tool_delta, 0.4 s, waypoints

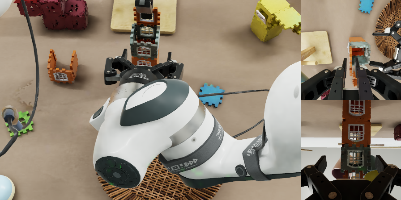R -6 738 541, 11 40 91, -99 2 12, 87. L -8 671 602, 0 100 -2, -13 -2 -99, 19. Camera 867, 0 86 51, 100 0 0

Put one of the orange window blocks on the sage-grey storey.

R503511526499501502501 L500500500500500500501
